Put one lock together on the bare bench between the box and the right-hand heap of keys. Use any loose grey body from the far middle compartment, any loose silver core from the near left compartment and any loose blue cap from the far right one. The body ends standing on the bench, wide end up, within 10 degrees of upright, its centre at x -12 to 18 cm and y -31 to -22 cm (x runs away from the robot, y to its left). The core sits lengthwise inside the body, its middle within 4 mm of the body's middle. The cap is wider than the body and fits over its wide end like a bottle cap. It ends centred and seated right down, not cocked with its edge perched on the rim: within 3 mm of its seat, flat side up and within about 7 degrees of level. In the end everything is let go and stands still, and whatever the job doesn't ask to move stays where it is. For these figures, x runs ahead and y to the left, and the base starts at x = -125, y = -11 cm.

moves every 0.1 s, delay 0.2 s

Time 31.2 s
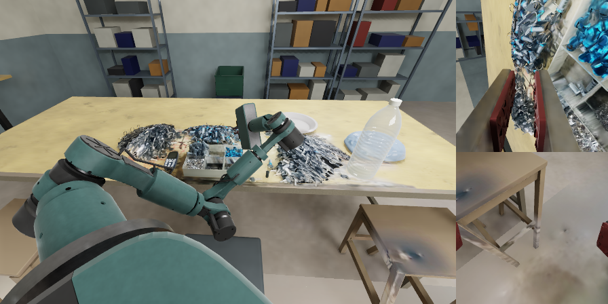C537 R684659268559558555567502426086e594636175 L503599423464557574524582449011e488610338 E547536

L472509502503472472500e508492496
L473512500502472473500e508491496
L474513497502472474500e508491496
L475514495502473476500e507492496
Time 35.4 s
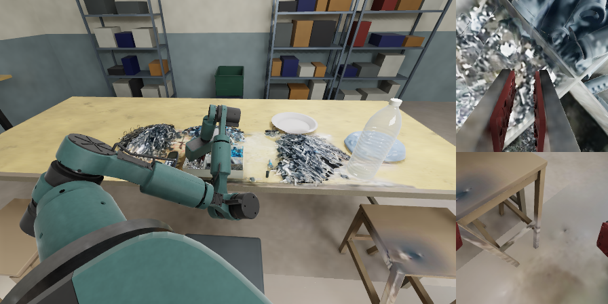C537 R684659268559558555567502426086e594636175 L468631415475592531572496569011e496603331 E547536

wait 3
L499501500
L499501499
L500500499500500500489
L500501500500500500489
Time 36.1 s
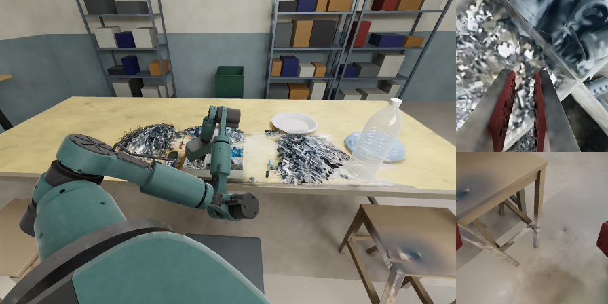C537 R684659268559558555567502426086e594636175 L467632415475592531572496569011e496604331 E547536

L500501500500500500494
L500500500500500500494
L500500501500500500494
L497480503
L496460504
L497450504
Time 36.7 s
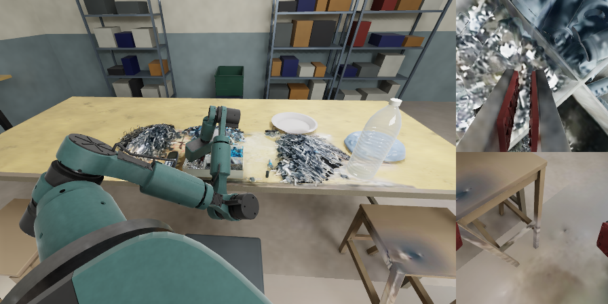C537 R684659268559558555567502426086e594636175 L467631415475592531572497569007e496603332 E547536

L499449502
L500470501
L500492501
hold
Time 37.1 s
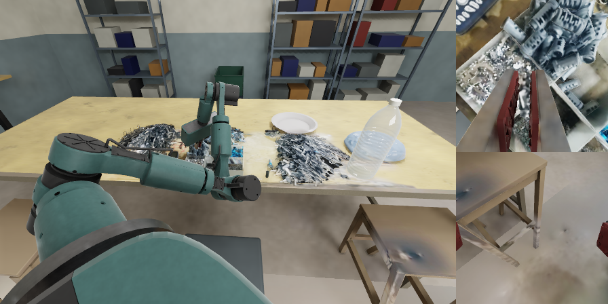C537 R684659268559558555567502426086e594636175 L466614416475592531572496569007e498595339 E547536

hold
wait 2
L503499501500502500494e500500500
L510496505500508501494e500500500
L521492509500515504494e500500501
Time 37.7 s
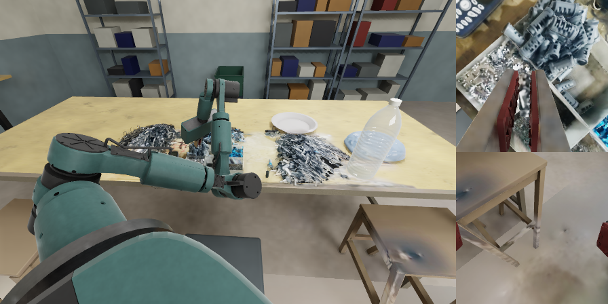C537 R684659268559558555567502426086e594636175 L466612416475592532572496569007e498593340 E547536

L533488512500522506494e500500502
L542486514500528509494e500499503
L551485512499533511494e500499503
L558485509499538514494e500498504
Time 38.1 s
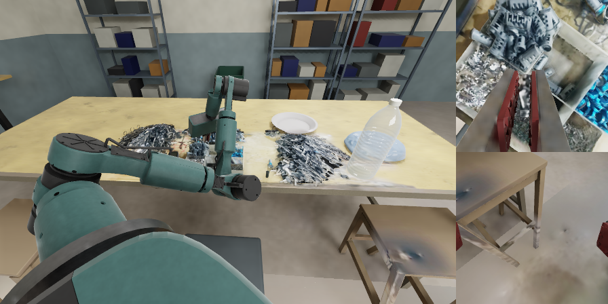C537 R684659268559558555567502426086e594636175 L477608421478590537588502547007e498593341 E547536

L562487504498541518494e500498504
L565490497497543521494e501498504
L565494490497545524494e501497504
L562499484496546527494e501498503
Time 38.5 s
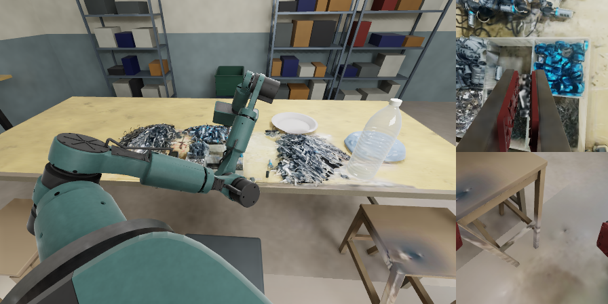C537 R684659268559558555567502426086e594636175 L502602424482587547596525491007e498592342 E547536

L557506479495545530494e502497503
L550511475495543532494e502496502
L542516472494541534494e502497502
L532519472493538535494e503496502
